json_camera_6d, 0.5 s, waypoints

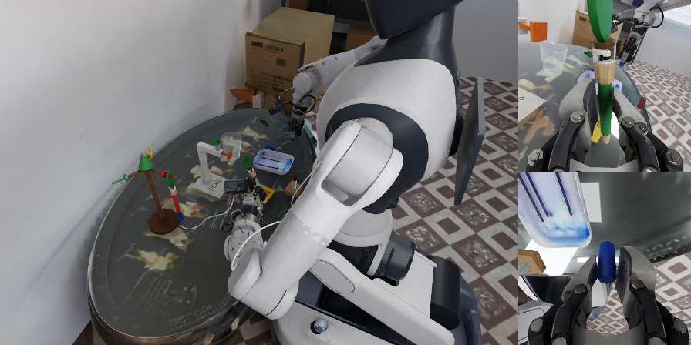R 148 -160 1408, -16 80 57, 48 -44 75, 20. L -17 26 1085, 11 -79 60, 94 -11 -32, 14. Camera 958, 0 -72 -69
{"right": {"position": [0.148, -0.160, 1.408], "rotation": [-0.860, -0.400, 0.317, 0.485, -0.443, 0.754], "gripper": 0.020}, "left": {"position": [-0.017, 0.026, 1.085], "rotation": [-0.316, -0.597, -0.737, 0.943, -0.108, -0.316], "gripper": 0.014}}

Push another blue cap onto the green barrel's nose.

{"right": {"position": [0.124, -0.132, 1.356], "rotation": [-0.881, -0.432, 0.195, 0.386, -0.414, 0.824], "gripper": 0.000}, "left": {"position": [-0.026, 0.030, 1.085], "rotation": [-0.478, -0.540, -0.693, 0.878, -0.257, -0.405], "gripper": 0.000}}
